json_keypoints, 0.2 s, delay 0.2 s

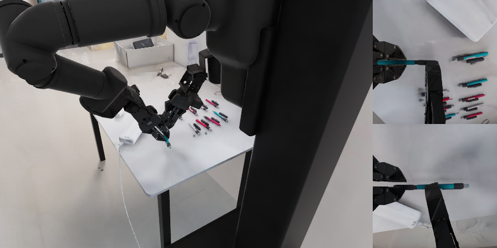R 268 155 56, 12 49 -87, 20 84 50, 10. L 203 179 57, 17 -53 -83, -18 -85 50, 11. Camera -522 504 617, 73 -42 -54, -49 -87 1
{"right": {"points": [252.7, 96.3, 160.2, 264.6, 141.8, 48.8, 270.8, 167.3, 64.0]}, "left": {"points": [182.0, 241.7, 157.5, 200.0, 165.7, 65.1, 205.4, 191.6, 49.8]}}

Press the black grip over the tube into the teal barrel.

{"right": {"points": [253.9, 99.6, 163.2, 264.2, 144.1, 51.8, 268.2, 161.5, 60.9]}, "left": {"points": [182.6, 242.2, 157.4, 201.9, 170.8, 62.4, 205.5, 187.8, 52.4]}}
